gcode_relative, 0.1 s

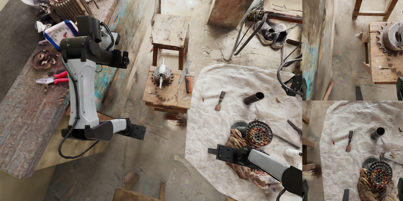R 276 -352 311, 49 -1 -87, 0 -100 2, 98. L 279 358 305, 47 1 -88, 1 -100 -1, 98. Camera -16 73 786, 27 17 -95, 23 -97 -11

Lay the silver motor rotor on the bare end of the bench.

T2 G91 G1 X2.8 Y-6.9 Z-4.9 A0.1 B-0.7 C0.3 S98.2
